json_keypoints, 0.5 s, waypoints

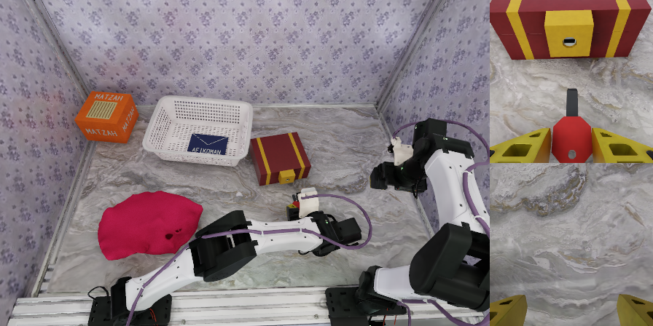R 265 -392 171, 25 -3 -97, -14 -99 -1, 60. L 261 -157 59, 84 11 -53, 14 -99 1, 25. Camera -122 35 848, 57 -4 -82, -4 -100 2
{"right": {"points": [235.1, -388.3, 286.7, 270.3, -352.2, 170.7, 259.4, -431.4, 170.3]}, "left": {"points": [160.3, -170.2, 122.4, 264.2, -179.1, 58.8, 257.8, -134.2, 58.3]}}

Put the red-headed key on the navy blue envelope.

{"right": {"points": [234.9, -388.1, 286.8, 270.2, -352.1, 170.8, 259.4, -431.0, 170.4]}, "left": {"points": [177.3, -125.9, 212.4, 269.3, -147.4, 136.4, 273.1, -113.5, 139.2]}}
